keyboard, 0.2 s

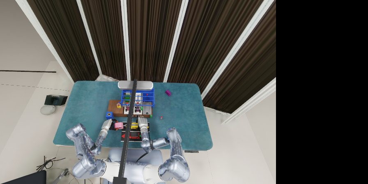R -9 1233 483, -70 71 2, 2 -1 100, 40, tips -23 94 112, -39 127 134, -34 77 77, -48 82 64, -65 80 58. L -176 1211 471, 80 59 9, -11 0 99, 43, tips -5 95 122, 12 128 148, 13 82 72, 32 78 72, 49 80 66. Camera 1273, 0 82 57, 100 0 0

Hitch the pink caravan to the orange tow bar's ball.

R> x15 L> d3 f3 w3 x15
